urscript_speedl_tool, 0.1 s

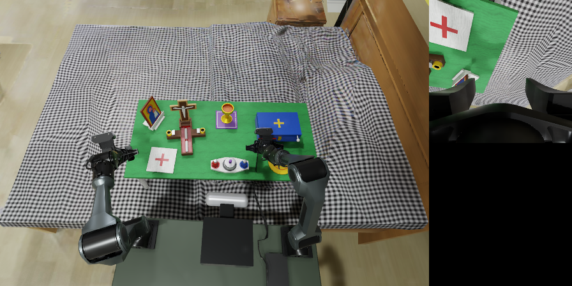R 236 1043 559, -1 77 64, -100 0 -2, 34. L -356 887 420, -15 85 50, -96 0 -29, 71. Camera 1347, 1 88 47, 100 -2 0

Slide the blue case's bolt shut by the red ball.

speedl(in_tool([0.000, 0.000, 0.000, 0.00, 0.00, 0.00]), a=5) # right
rq_move(156) # right
speedl(in_tool([0.000, 0.000, 0.000, 0.00, 0.00, 0.00]), a=5) # left
rq_move(44) # left
